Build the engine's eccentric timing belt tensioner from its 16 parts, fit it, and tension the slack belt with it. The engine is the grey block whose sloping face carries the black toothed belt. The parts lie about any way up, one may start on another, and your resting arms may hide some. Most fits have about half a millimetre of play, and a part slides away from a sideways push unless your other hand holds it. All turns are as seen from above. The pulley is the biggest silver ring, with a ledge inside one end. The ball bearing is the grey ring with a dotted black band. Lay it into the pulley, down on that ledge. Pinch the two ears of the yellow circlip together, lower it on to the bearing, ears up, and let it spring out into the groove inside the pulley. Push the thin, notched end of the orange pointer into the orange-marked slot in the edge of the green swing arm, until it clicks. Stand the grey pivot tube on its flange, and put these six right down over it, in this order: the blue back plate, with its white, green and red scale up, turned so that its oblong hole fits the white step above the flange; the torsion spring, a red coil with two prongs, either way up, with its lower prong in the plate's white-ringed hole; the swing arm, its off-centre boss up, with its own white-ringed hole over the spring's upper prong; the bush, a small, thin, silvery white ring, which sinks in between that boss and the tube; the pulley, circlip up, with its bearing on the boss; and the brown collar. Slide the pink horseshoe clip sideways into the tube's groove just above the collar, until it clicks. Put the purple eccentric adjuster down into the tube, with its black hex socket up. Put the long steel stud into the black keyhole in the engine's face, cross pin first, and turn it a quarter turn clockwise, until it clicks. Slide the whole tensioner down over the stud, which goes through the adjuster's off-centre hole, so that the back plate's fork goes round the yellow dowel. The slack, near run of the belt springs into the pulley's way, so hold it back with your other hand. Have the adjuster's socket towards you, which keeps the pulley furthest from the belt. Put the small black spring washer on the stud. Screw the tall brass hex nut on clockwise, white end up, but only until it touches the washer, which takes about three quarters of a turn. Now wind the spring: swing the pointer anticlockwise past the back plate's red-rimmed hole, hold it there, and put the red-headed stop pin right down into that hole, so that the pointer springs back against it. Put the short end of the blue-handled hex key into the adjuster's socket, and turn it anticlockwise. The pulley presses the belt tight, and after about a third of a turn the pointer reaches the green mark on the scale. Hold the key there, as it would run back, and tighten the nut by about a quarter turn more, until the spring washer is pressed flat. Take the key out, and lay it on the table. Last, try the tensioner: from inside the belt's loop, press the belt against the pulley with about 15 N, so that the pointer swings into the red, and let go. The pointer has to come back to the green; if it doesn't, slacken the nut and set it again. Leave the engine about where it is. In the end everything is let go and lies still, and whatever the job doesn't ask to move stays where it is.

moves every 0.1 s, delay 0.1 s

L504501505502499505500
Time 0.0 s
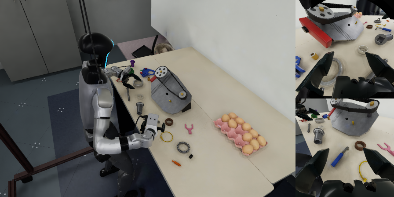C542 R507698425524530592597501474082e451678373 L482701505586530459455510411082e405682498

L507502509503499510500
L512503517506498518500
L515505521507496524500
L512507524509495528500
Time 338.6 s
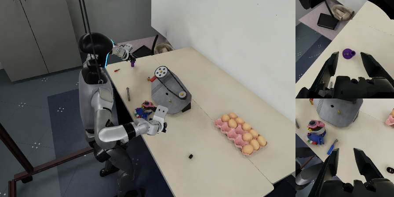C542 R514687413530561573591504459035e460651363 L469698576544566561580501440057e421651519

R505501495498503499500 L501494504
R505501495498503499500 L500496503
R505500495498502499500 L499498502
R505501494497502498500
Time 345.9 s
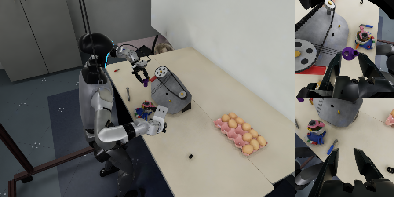C542 R514687412530561573591504459035e460651363 L495683486545569443419504441040e432651519

R506500495497502498500 L500501443501533504490
R506500495498502498500 L500501453502528503490
R506500495498502498500 L501501461502523502490
R506500495498503498500 L501503473501515501490
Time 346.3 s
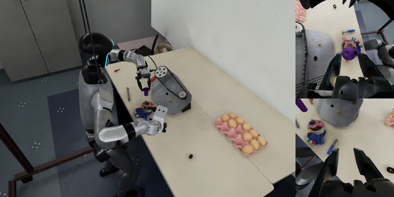C542 R514687413530562573591504459035e460651363 L495683466518570431403501476040e446653515

R505500495498503499500 L502505481500508500490
R505500495498503499500 L501503490500503500490e506508494
R506500494498503498500 L501499494
R506499495498502498500 L501497497
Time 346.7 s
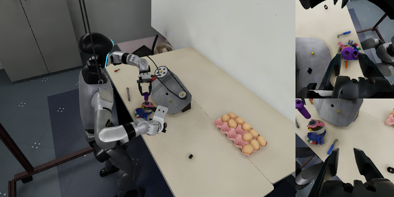C542 R514687413529562573591505459035e460651363 L495686460510572431401499485040e452654511

R506499495498502498500 L501495498
R506500495498503498500 L500496497
R506500495498503498500 L500496497
R506500495498503498500 L500495496
R506500495498502498500 L500495496
R506500495498502498500 L500495496
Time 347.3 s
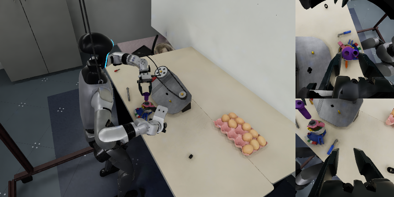C542 R514687413530562573591504459035e460651363 L495686460510572431401499485040e452655511

R505499495498502499500 L500495496498502498490
R504500496 L500495496498502498490
R504500496 L500496497
R504500496 L501497498
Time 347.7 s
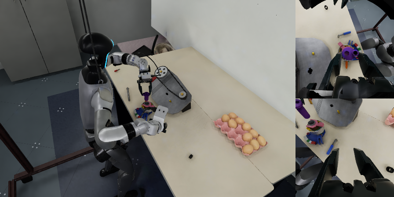C542 R515687412530562573591504459035e460651363 L496685460510571431401500485040e452655511

R504500496 L500498498
R504499496 L501498498
R504500496 L501498498
R504500496 L501498498
R504500496 L501498498
R504500496 L500497498
R504500496 L500498499
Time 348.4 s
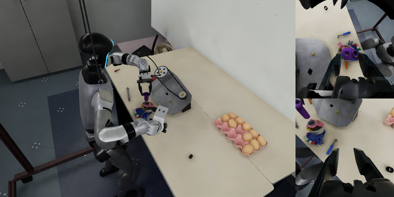C542 R515687412530562573591504459035e460651363 L496685459510571430401500486040e452655511

R504500496
R504500496
R504500496
R503500497
R502500498
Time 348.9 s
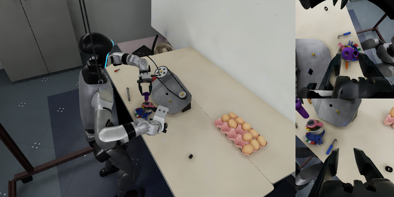C542 R515687412531562572591503458035e460651363 L496685459510571430401501486040e452655511

hold
hold
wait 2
L501501495
L502502490501500500490
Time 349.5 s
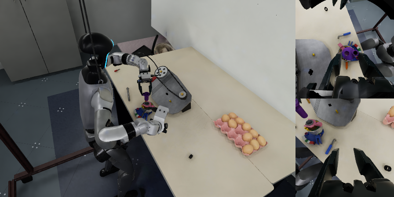C542 R516687411532562571590503457035e460651363 L496685459510570430401501486040e452655511

L503504490
L502505492
L501505496
L501504499
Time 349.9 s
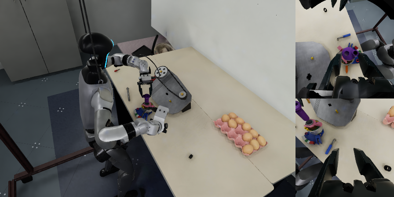C542 R516687411532562571590503457035e460651363 L496685456510571430401501487040e454656510

L501504501
L501505500
L501504500
L501503500
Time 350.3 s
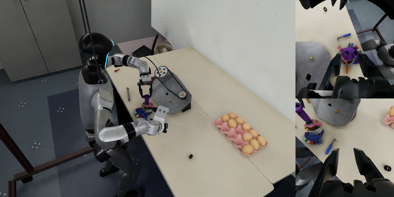C542 R516687411532562571590503457035e460651363 L496686456510571430401501487040e454656509

L500502500
L500502500
L500502500
L500502500
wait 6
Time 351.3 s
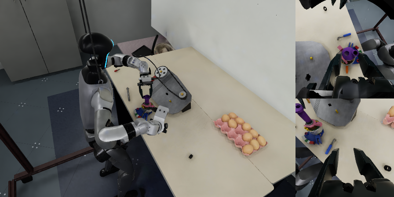C542 R516687411532562571590503457035e460651363 L496687456510571430401501487040e454657509

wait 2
L501501500501501500490
L501503500
L501503499
L501502498
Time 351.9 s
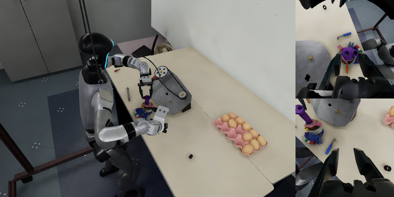C542 R516687411532562571590503457035e460651363 L497688456510572431401501487040e454657509

L500501499499501500490
L500501500498500500490
L500501501496500500490
L500501502494500500490
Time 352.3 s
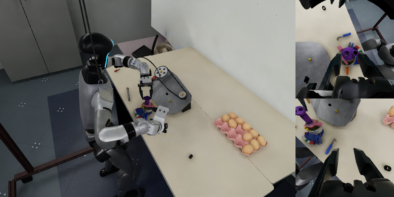C542 R516687411532562571590503457035e460651363 L496688455509571430401501488040e454657509

L501499503494500499490
L501497503494500498490
L501498502495500498490
L501500502497499498490
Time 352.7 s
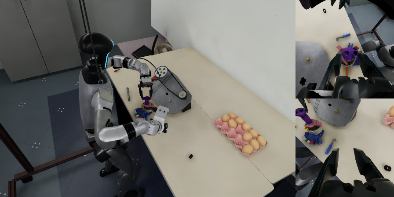C542 R516687411532562571590503457035e460651363 L496689456509565425401500488040e452660509

hold
L501499501
L501498501
L501498501
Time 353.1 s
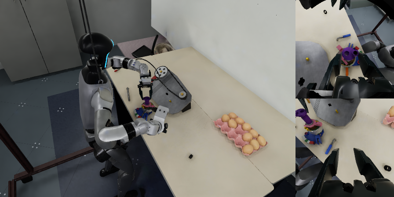C542 R516687411532563571590503457035e460651363 L496690456510565424401500487040e451660510

L501498501
L501498501
L501498501
L501498501
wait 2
L500505500
L500511500
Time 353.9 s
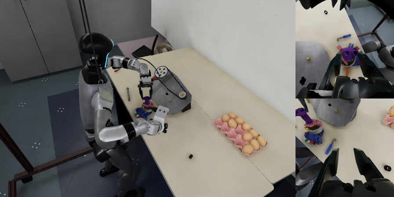C542 R516687411532563571590503457035e460651363 L496689456511564424401501487040e451660510

L500515501
L500518500
L500515500
L500513500
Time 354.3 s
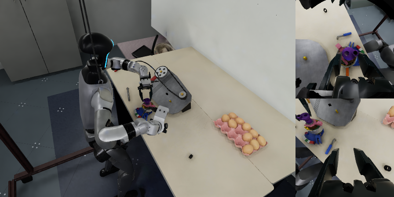C542 R516687411532563571590503457035e460651363 L496694456511564424401502487040e450663509

L500510500
L499509500
L499506499
L499504499
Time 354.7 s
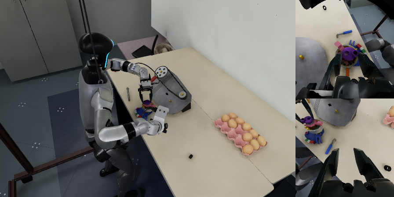C542 R516687411532563571590503457035e460651363 L497697456511564424401502487040e450664509

L499503499
L499502499
L499502499
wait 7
L500500500500501501514
L500500500500501501513
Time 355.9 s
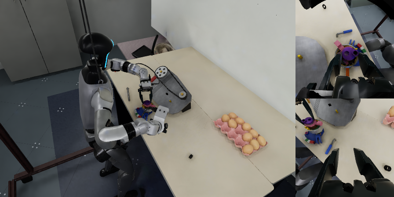C542 R516687411532563571590503457035e460651363 L497698456511565424401501487040e450664509

L500499500500501500511
hold
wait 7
L499489501
L499479501
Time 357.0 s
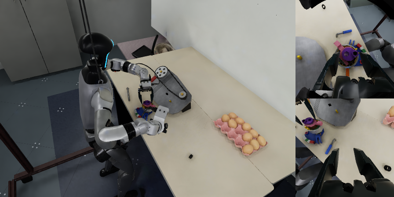C542 R516687411532563571590503457035e460651363 L497697456510565425401501488052e449664509

L487478516496496500477
L475482530493494500477
L463494544494494499487
L458500546496496497500
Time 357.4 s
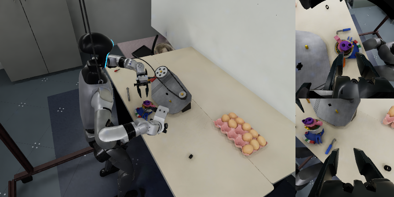C542 R516687411532563571590503457035e460651363 L491693466515564425402501481030e441660514

L457510548501499498500
L459515546505502498500
L466521541507504499500
L470526538509504501500
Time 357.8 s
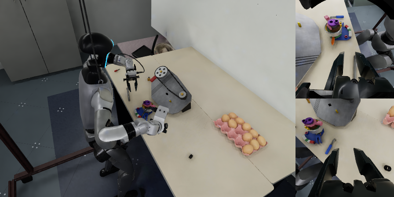C542 R516687411532563571590503457035e460651363 L475698483516566426402500479029e423655519

L479523528507504501500
L483521523506503502500
L489514513503501502500
L494508506
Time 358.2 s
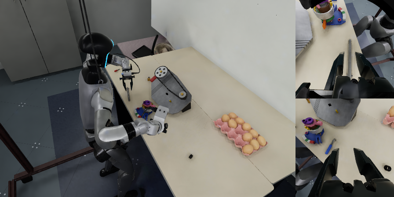C542 R516687411532563571590503457035e460651363 L468705492512572432401502484029e418654519

L496504502
L497503502
L497503502
L497503502
L497503502
L497503501
L497503501
L497503502
L497503502
L497503501
L497503501
L497503501
L497503501
L497503501
L498502501
L498502501
L498508501
L499514500500500501500
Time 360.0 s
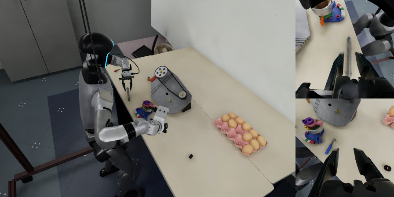C542 R516687411532563571590503457035e460651363 L467706493511572432401501485029e418655518

L499518500
L499518501
L498515502
L498513502
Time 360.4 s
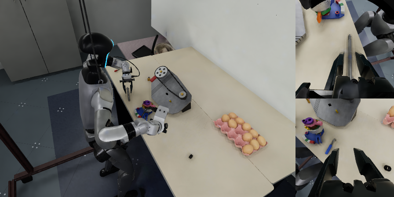C542 R516687411532563571590503457035e460651363 L467710492511572431401502486029e419658518

L497508502
L498505501
L498503501
L498502501
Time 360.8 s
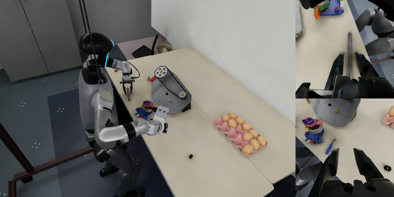C542 R516687411532563571590503457035e460651363 L467713493511572432401501486029e420660518

L498502501
L498502501
L498502501
L498502501
L498502501
L498502501
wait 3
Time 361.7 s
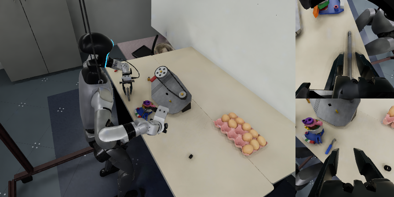C542 R516687411532563571590503457035e460651363 L467713493511572432401501485029e420660518

L500500500500500501471
L500500500500500501471
L500501500500500501486
L500500500500500500489
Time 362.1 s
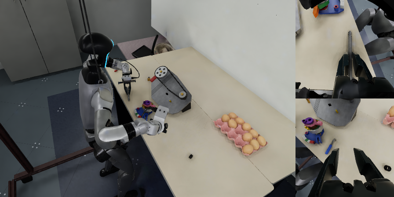C542 R516687411532563571590503457035e460651363 L467713493511573432401501485011e420660518

L500500500500500500489
L500500500500500500489
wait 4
L500491499
L500481499
L509472491497502497490
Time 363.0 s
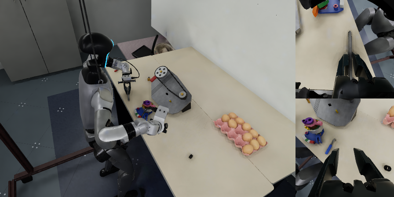C542 R516687411532563571590503457035e460651363 L466712494510573433401500485011e420659518

L519467483494504493490
L532462471489507489490
L539459463486509487490
L544456459484510485490
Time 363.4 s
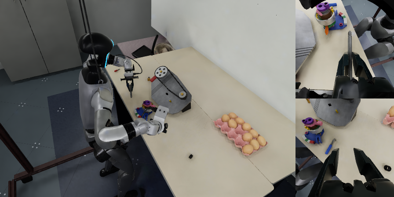C542 R516687411532563571590503457035e460651363 L474701487512567427401508491011e423658518

L544456460485509485490
L539460466486508487490
L535465471488507489490
L526472479491505491490
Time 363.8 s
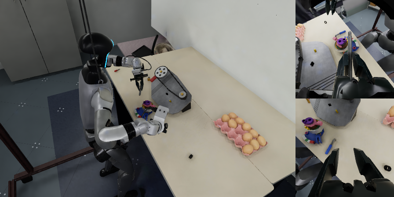C542 R516687411532563571590503457035e460651363 L490686471512550414403525501011e436662515

L521477483493503493490
L511485491495502496490
L506490495497501497490
L502493498498501498490
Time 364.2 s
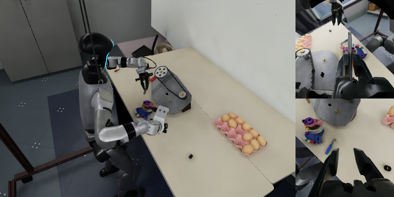C542 R516687411532563571590503457035e460651363 L495682468512545412404529502011e442664513

L502493497498501498490
L502493497498501498490
L502493497498501498490
L501492497498501498490
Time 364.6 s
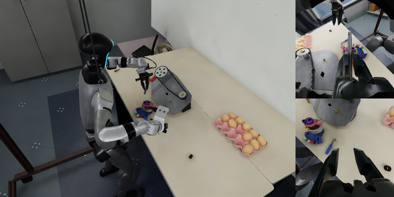C542 R516687411532563571590503457035e460651363 L495682468512545411404529502011e442664513

L501492498499501498490
R499498504500496495496 L501492498499501498490
R497495508501492491500 L501493498499501498490
R493491515501485484500 L501492497499501497490
R490489519501480480500 L502492497499501497490
R489488522501477477500 L502492498499501497490
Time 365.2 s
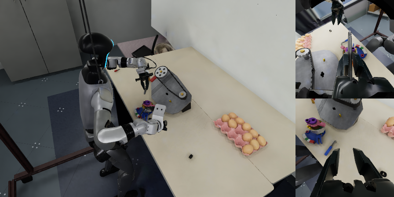C542 R515685414532558575594491467032e459653363 L495682468512545411404529502011e442664513

R488488523501476476500 L502493498
R488487524501476475500 L502493498
R487487524501476476500 L502493498
R487488524502476476500 L502493498
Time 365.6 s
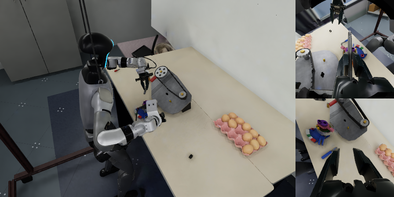C542 R511680422525548584593463493032e458656363 L495682468512545411405530502011e442664513

R487489524502476476500 L502493498
R487491523501476477500 L502493498
R486493522501476477500 L502493498
R486496521501476477500 L501494498
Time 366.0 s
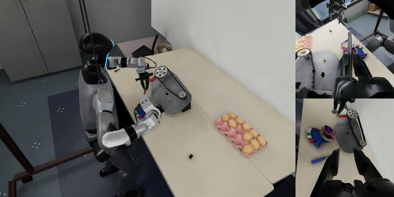C542 R508675430514540590575437517032e462660365 L495682468512545411405530502011e442664513

R485498521501476477500 L501496498
R485500522500476478500 L500497499
R485501522500476478500 L500498499
R485502521500476478500 L500498499
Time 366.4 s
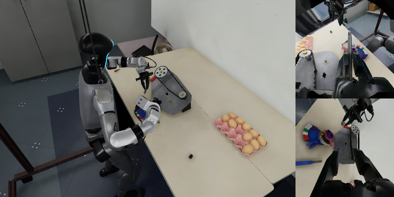C542 R504673439497537593541416535032e470664370 L496681467513544411405532502011e443663513

R485503521500476478500
R485503521500476478500
R486504521500476478500 Le501495502
R486504519500478479500 Le501494502
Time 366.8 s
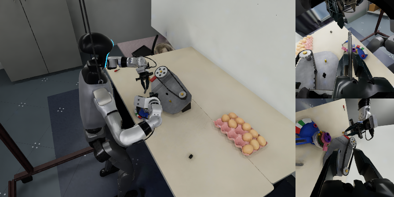C542 R500672447482539590504408540032e478668377 L496680467513544411405532502011e443663513

R487504517500479480500
R489503514500483484500
R491502511500486488500
R494502506500492494500
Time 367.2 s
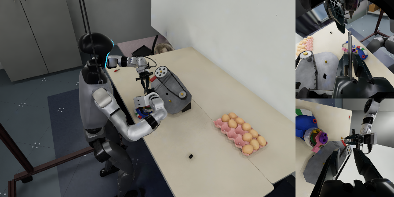C542 R497673452472543586476410537032e484669384 L496680467513544411405532502011e443662514

R496501503500496497500
R497500502
R497498502
R497498502
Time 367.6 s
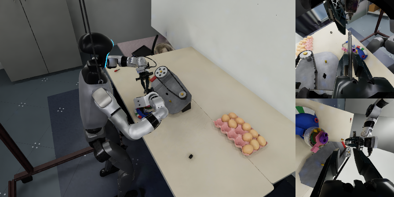C542 R496673452471544585473411537032e485669385 L496680467513544411405532502011e443662514

R497498502
R497498502
R497498502
R497497502
R497497502
R498498502
R498498502
R498498502
R497497502
R497497502
R497497502
R498498502
R497499506
R496501510
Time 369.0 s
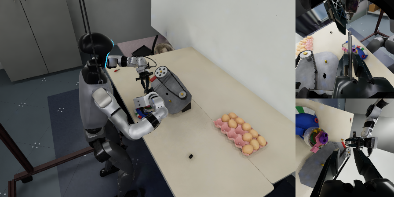C542 R496673452471544585473411537032e485669386 L496680467513544411405532502011e443662514

R495502512
R495503513502498499500
R496501509
R497498506
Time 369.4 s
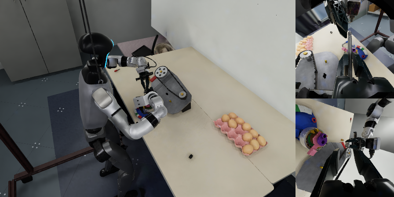C542 R496675455471544585473411537032e484671387 L496680467513544411405532502011e443662514

R498496503
R498496503
R498496503
R498496503
R497496503
R497496503
R497496503
R497496502
R497496502
R498497502
R498497502
R498497502
R498497502
R498497502
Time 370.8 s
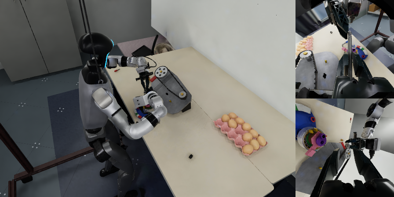C542 R495675456471544585472411536032e485672388 L496680467513544411405532502011e443662514

R498498502
R498498501
R498498501
R498498501
R498498501
R498498501
R498498501
hold
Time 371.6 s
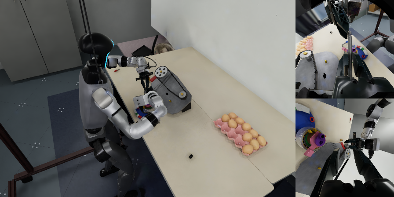C542 R495675456471543585472411536032e485672388 L496680467513544411405532502011e443662514

hold
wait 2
R500502503
R499504505
R499507509
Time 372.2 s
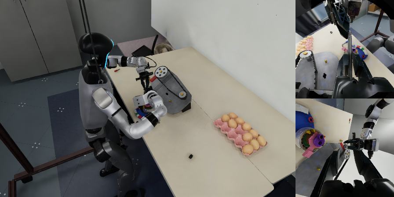C542 R495675457470542585472410535032e485672389 L496680467513544411405532502011e443662514

R499508510
R498507510
R498506508
R499505505
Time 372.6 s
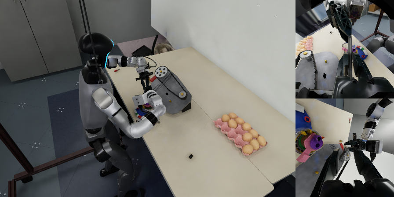C542 R494676460470542586473410535032e485674391 L496680467513544411405532502011e443662514

R500503503
R500502501
hold
hold
